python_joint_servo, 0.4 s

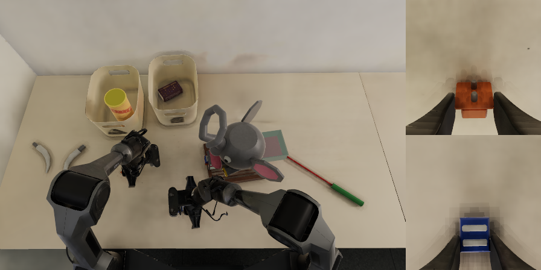R joints 59 115 -63 37 27 -73, 173 80 14, -7 40 -91, 99 14 -2, 25. L joints -18 111 -60 24 54 49, 298 281 33, -5 36 -93, -99 -16 -1, 33. Camera 21 8 915, 42 1 -91, 0 -100 -1
right.servo_j([1.022, 2.006, -1.105, 0.653, 0.477, -1.278])
right.gripper.move(0.025)
left.servo_j([-0.318, 1.943, -1.042, 0.421, 0.938, 0.849])
left.gripper.move(0.033)

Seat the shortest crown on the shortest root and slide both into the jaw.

right.servo_j([0.964, 1.821, -1.005, 0.685, 0.549, -1.335])
right.gripper.move(0.018)
left.servo_j([-0.376, 1.788, -0.959, 0.408, 0.920, 0.831])
left.gripper.move(0.026)
